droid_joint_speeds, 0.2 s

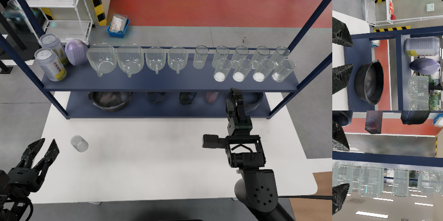R joints 3 -35 24 -124 73 37 16, 548 -255 265, 100 -2 -7, 7 8 99, 58. L joints 40 20 32 -133 31 20 -15, 400 391 198, 96 -11 -27, -11 -99 -1, 32. Camera 148 16 849, 49 -5 -87, -3 -100 3

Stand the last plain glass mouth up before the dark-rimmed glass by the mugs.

[0.54, 0.25, -1.03, -0.44, -2.05, -0.30, -0.21, 0.38, -0.02, -0.18, -0.46, -0.20, -0.28, 0.27, 0.61, 0.29]
